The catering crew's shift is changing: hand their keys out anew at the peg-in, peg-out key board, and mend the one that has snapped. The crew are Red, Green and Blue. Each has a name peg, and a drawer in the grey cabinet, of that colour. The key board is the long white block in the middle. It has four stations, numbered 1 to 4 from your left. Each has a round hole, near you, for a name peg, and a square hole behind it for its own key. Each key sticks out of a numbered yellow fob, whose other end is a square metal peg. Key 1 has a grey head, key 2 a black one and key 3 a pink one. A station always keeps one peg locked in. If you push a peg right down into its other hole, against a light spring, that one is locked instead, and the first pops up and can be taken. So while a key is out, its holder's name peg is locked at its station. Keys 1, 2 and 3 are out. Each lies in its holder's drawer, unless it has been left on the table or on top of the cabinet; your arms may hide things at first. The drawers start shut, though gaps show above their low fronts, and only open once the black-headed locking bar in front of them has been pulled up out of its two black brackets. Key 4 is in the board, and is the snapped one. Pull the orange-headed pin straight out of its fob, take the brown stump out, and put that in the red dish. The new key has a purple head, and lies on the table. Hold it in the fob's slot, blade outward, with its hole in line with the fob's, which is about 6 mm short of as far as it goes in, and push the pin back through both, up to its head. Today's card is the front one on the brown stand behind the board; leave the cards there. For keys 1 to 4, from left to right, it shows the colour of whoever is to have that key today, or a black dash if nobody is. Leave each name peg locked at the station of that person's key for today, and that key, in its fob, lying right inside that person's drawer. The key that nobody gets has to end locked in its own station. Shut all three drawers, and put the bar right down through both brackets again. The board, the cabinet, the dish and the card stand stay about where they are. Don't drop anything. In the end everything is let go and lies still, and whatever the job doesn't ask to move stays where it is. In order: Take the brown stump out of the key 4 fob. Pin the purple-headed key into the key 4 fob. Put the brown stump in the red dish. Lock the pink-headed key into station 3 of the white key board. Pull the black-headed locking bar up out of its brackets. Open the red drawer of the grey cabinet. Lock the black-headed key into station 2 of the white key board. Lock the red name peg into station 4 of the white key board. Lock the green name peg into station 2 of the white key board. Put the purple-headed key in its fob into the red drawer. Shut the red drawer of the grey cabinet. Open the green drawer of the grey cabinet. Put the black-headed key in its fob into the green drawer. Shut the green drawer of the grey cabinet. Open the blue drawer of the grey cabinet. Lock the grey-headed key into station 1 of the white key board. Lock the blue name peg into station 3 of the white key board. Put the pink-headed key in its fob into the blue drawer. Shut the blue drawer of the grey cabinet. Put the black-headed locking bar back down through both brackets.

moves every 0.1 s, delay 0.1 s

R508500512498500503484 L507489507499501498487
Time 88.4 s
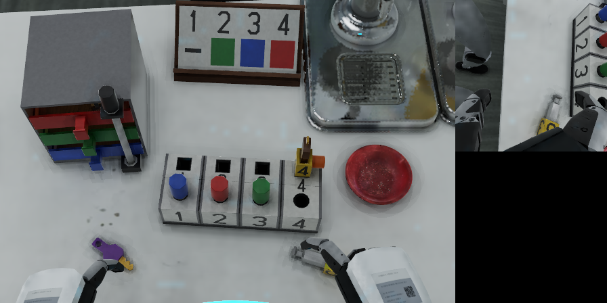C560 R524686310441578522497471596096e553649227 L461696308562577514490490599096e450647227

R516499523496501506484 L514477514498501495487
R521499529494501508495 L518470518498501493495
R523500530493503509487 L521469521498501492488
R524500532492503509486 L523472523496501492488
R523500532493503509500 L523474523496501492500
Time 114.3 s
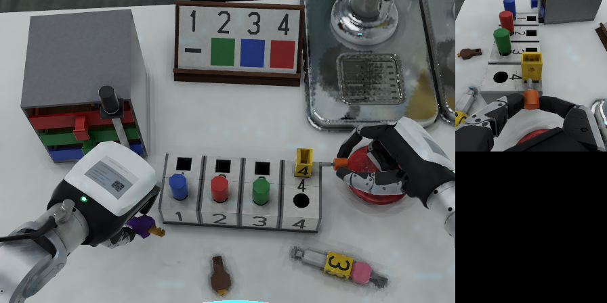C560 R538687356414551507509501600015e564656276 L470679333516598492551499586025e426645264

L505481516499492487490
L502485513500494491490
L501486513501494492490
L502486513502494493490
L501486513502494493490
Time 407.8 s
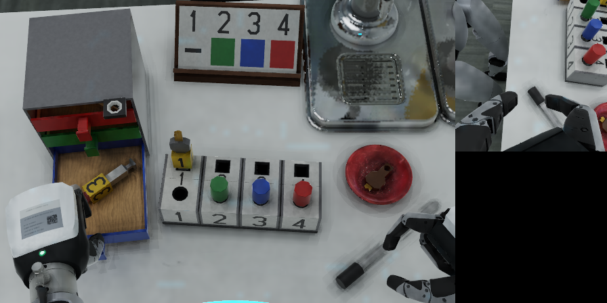C560 R548677316430572504497492600031e578627243 L452687334529591531467479592026e435654252

L507500487505514519500
L506500488505515519500
L504503487504515520500
L504504488504514519500
L504505488504514520500
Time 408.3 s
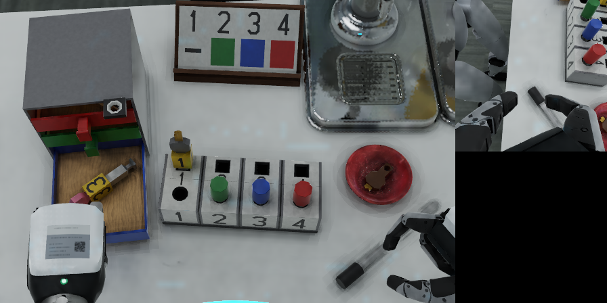C560 R548677316430572504497492600031e578627243 L455687328511594533495467594027e431648248

L502506488503515520500
L501507487503515520500
L500509487503515519500
L500510487503514519500
L498512487503515519500
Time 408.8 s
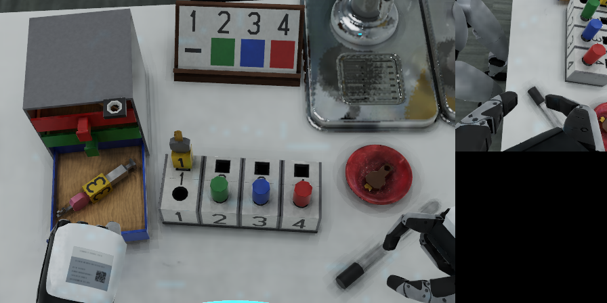C560 R548677316430572504497492600031e578627243 L455689323493592539526464590027e429644246

L497512487503515519500
L495516486502515519500
L493518486502514519500
L490520486501513517500e496498506
L489520487500510514500e496499508
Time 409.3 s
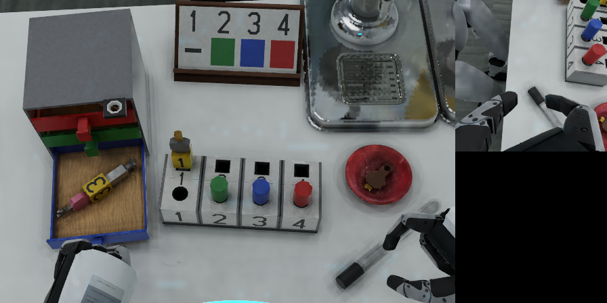C560 R548677316430572504497492600031e578627243 L454694320479585549554468578027e428642246

L488517489500507511500
L488517489499504509500
L491513491499503506500
L494511495499501503500
L496510498
